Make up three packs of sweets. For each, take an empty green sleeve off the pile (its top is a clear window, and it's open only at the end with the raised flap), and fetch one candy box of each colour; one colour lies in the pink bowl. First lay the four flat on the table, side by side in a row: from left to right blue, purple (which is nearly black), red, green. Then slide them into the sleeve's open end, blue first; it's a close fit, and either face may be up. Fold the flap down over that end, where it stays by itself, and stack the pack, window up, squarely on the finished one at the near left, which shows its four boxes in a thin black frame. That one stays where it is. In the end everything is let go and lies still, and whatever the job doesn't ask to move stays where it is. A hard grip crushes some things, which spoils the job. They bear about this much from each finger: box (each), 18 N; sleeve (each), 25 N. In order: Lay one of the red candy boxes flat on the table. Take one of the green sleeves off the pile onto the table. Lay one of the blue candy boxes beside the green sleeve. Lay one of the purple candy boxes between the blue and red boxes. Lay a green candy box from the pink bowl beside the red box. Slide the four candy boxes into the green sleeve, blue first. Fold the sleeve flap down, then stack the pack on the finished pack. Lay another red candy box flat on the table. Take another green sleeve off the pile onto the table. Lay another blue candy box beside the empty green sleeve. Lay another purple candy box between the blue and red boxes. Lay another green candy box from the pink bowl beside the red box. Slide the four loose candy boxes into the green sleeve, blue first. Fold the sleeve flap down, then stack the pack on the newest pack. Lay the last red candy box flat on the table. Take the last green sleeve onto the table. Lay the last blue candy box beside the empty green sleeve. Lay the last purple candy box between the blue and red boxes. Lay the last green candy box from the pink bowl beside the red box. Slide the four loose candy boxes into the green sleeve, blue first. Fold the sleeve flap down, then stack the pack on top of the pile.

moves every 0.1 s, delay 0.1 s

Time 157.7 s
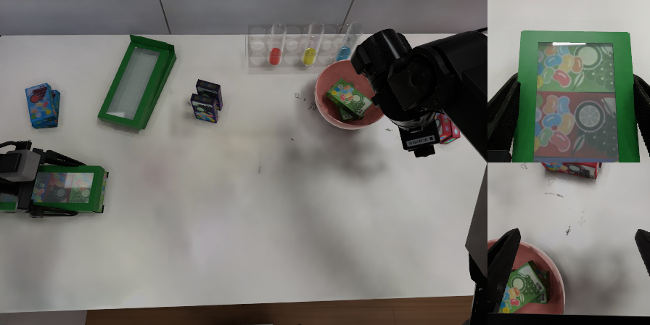C572 R578628311558578522513519403098 L422646284579561496498496400087

R536517516505516492500 L500497503503499500500
R528520512503512494500 L500497502
R521520510503509496500
R512518507501504498500
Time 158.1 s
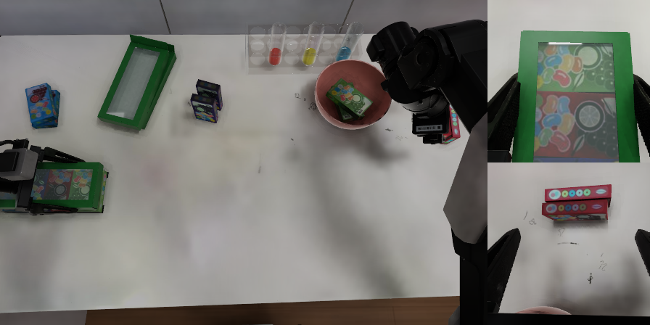C572 R591632317569571515494527404098 L422646285579561499499499400087

R507514505
R503507502
R502502501
hold
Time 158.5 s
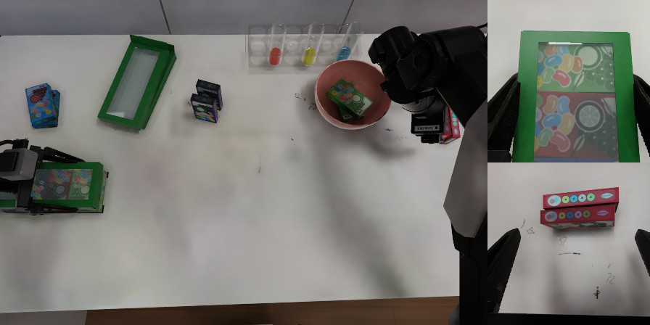C572 R593636318570570514492527404098 L422646285579561499499499400087

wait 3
R504508504500500498500 L498505498501501502500
R508515506500501497500 L496510497501501503500
R511523505499501497500 L497510497
R513526504498501497500 L499508498
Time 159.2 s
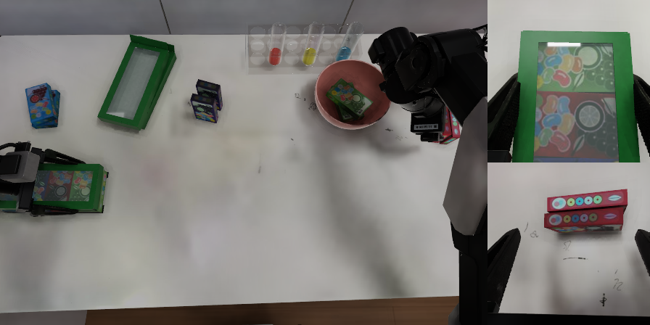C572 R595639321572568515492529404098 L421648285578563499499500400087

R511523501498501498500 L500505499
R509519499 L500503499
R506514498499500500495 L500502500
R505508498499500500495 L500502500
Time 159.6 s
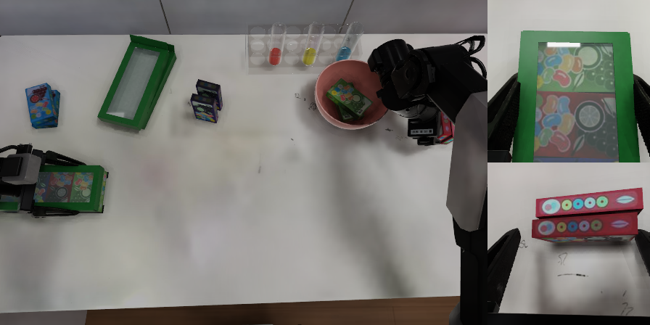C572 R599648321573567513493527404097 L421649285578563500499500400087

R503503499500500500491 L500502500
R501500500501500500491 L500502499
R500499500501500500493
R500499500500500500495
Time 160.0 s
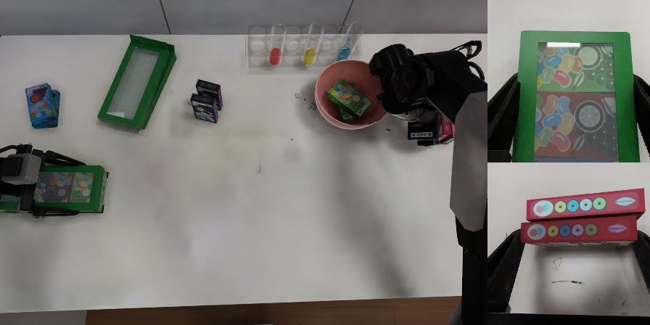C572 R600650321573567513493526404088 L421649285578563500499500400087

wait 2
R500499500500500500506
hold
L499501500500500500514
L499501500500500500512
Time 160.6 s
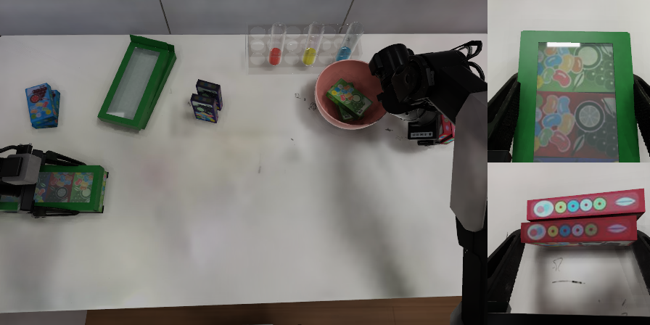C572 R600649321573567513493526404088 L421649285578563500499501400088

L501499500500500499508
L501498500
L500495500
L500493500
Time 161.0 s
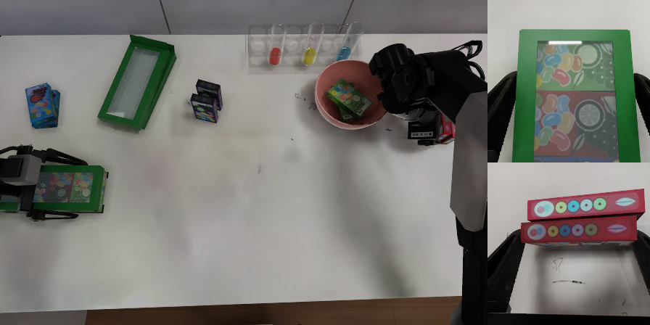C572 R600649321573567513493526404088 L421649285578563499498501400097

L500488501
L500485502
L500479503501498501500
L501474505501495501500
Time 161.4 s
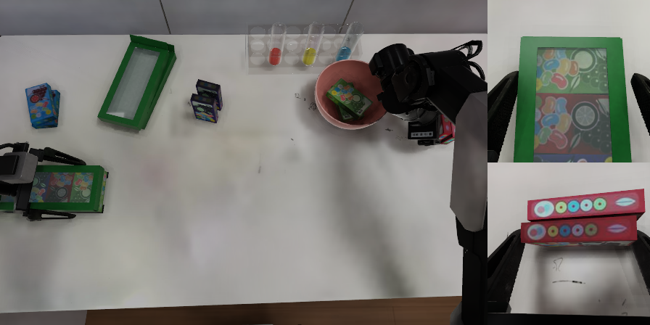C572 R600649321573567513493526404088 L421646284578563498499499400097

L504469515500490502500
L508467524500486502500
L512470535501481503500
L515473541501477504500
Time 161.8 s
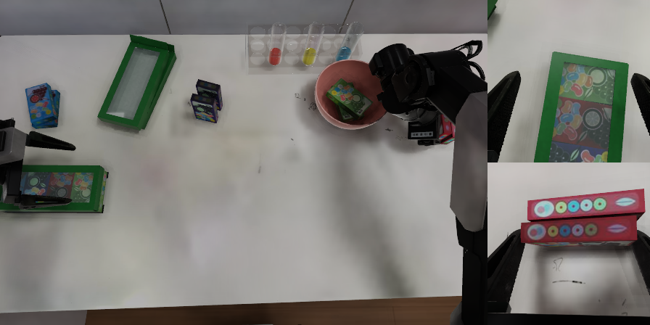C572 R600649321573567513493526404088 L422636291575565510518495402097

L517477545501476505500
L518480545500474505500
L520485547500472505500
L521487548500471505500
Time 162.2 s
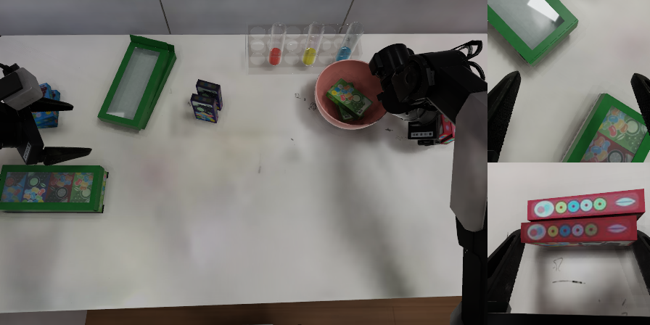C572 R600649321573567513493526404088 L427628313558572539561494421097

L523489550500471505500
L523492552499471505500
L523497550499475504500
L522503546498479503500
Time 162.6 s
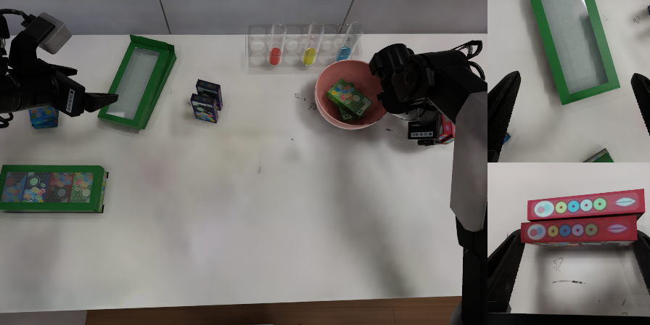C572 R600649321573567513493526404088 L434625333530576557589498455097

L519508538498484502500
L518509534499488502500
L513513522499492501500
L511516514500495500500
